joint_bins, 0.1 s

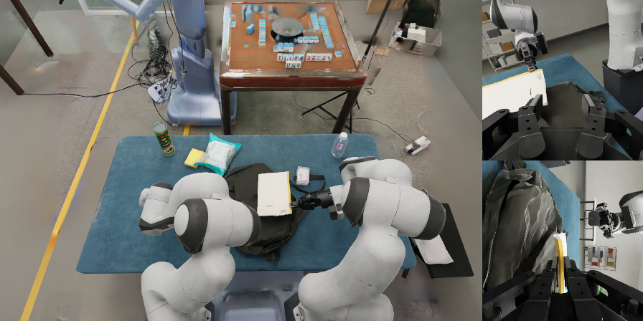R joints -18 19 -6 -139 60 96 66, 388 -195 135, -4 95 -32, 1 32 95, 7. L joints -68 38 79 -149 -82 64 136, 331 91 177, -15 -95 -26, -95 22 -24, 49. Camera -80 41 1226, 54 -1 -84, -3 -100 0

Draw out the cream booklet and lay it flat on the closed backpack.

132 128 131 126 134 134 129 0 128 128 128 128 128 128 128 147
